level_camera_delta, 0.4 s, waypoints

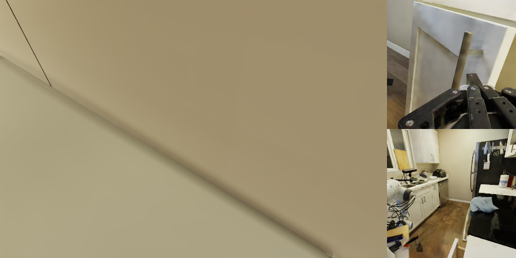R 232 1418 1508, -2 9 100, 98 -19 3, 0. Camera 1119, 0 66 75, 100 0 0

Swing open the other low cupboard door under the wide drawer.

R561447505511491438499
